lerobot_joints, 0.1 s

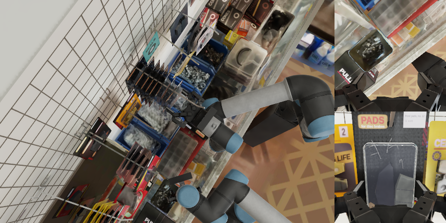R joints -135 -70 93 -208 -140 -4, 507 118 542, 99 -9 6, -9 -100 1, 78. L joints -188 -122 118 -86 -90 33, 282 402 321, 0 0 -100, -66 -75 0, 85. Camera 353 417 1774, 12 -19 -97, -85 -53 0
{"right_j1.pos": -135.2, "right_j2.pos": -70.0, "right_j3.pos": 92.5, "right_j4.pos": -207.8, "right_j5.pos": -139.7, "right_j6.pos": -4.2, "right_grip.pos": 92, "left_j1.pos": -188.0, "left_j2.pos": -121.9, "left_j3.pos": 118.2, "left_j4.pos": -86.2, "left_j5.pos": -89.8, "left_j6.pos": 33.1, "left_grip.pos": 100}

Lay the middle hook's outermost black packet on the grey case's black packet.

{"right_j1.pos": -135.3, "right_j2.pos": -70.1, "right_j3.pos": 92.5, "right_j4.pos": -207.6, "right_j5.pos": -139.5, "right_j6.pos": -4.0, "right_grip.pos": 70, "left_j1.pos": -188.0, "left_j2.pos": -121.9, "left_j3.pos": 118.2, "left_j4.pos": -86.2, "left_j5.pos": -89.8, "left_j6.pos": 33.1, "left_grip.pos": 100}
